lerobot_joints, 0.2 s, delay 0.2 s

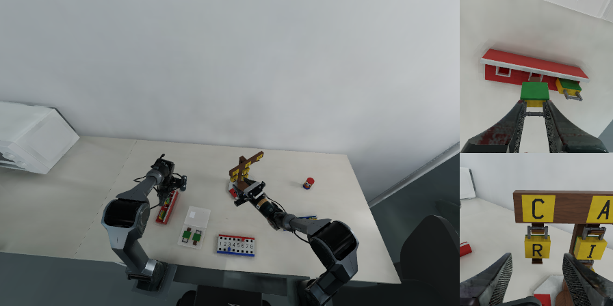R joints 36 105 -39 -8 -50 4, 365 -5 184, 72 67 -17, 68 -73 0, 57. L joints 5 105 -66 11 65 76, 300 340 112, -10 20 -97, -99 -15 7, 25. Camera -56 18 917, 63 4 -78, 10 -100 2
{"right_j1.pos": 36.3, "right_j2.pos": 105.2, "right_j3.pos": -39.0, "right_j4.pos": -7.8, "right_j5.pos": -50.0, "right_j6.pos": 3.6, "right_grip.pos": 58, "left_j1.pos": 5.4, "left_j2.pos": 105.1, "left_j3.pos": -65.9, "left_j4.pos": 11.5, "left_j5.pos": 64.8, "left_j6.pos": 75.6, "left_grip.pos": 25}

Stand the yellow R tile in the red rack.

{"right_j1.pos": 36.3, "right_j2.pos": 105.2, "right_j3.pos": -39.0, "right_j4.pos": -7.8, "right_j5.pos": -50.0, "right_j6.pos": 3.6, "right_grip.pos": 58, "left_j1.pos": 3.8, "left_j2.pos": 106.9, "left_j3.pos": -65.0, "left_j4.pos": 15.4, "left_j5.pos": 64.5, "left_j6.pos": 86.5, "left_grip.pos": 15}
